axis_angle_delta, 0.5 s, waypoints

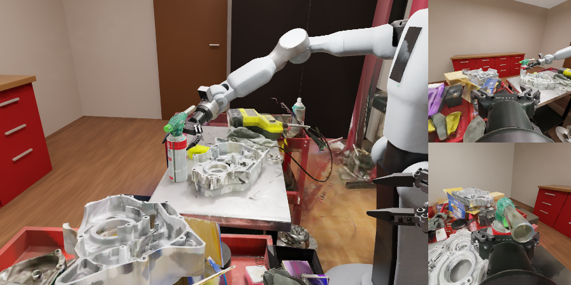R 748 17 129, 41 83 -37, 90 -44 0, 101. L 298 465 263, 89 -37 -27, -38 -93 2, 102. Camera 492 908 531, 12 -91 -39, -99 -13 0

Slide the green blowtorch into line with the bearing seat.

right position: -0.1 0.1 -0.1; rotation: 0.03 -0.04 1.00 0.3; gripper: 6.1
